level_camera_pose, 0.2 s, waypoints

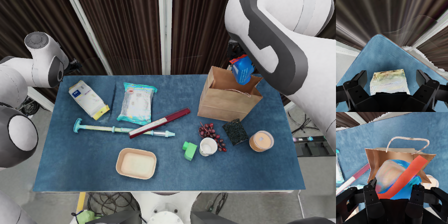R 244 507 404, -1 100 1, 98 2 -20, 51. L -490 765 543, -19 95 25, 80 0 60, 85. Camera 872, 0 91 41, 100 1 0
R561627351499600501598502480051 L378691386481595525580500560085

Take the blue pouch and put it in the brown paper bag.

R562626351500600500598500478051 L375696388477592531581501558085
